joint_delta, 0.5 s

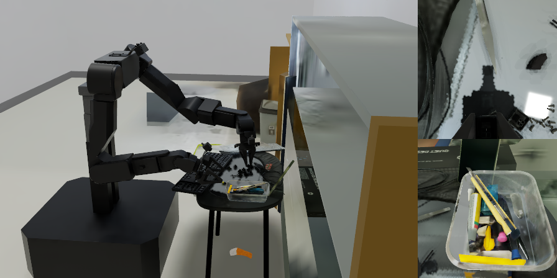R joints 4 4 -1 -104 -4 0 31, 448 -224 88, 94 0 -35, 0 -100 0, 99. L joints 51 2 -35 41 22 -52 -59, 557 -43 59, 12 -43 -90, -97 -25 -1, 15. Camera 562 -1767 802, -10 93 -34, 99 10 0

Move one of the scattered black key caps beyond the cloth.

R502500500502500500496499 L522532473411453510579485
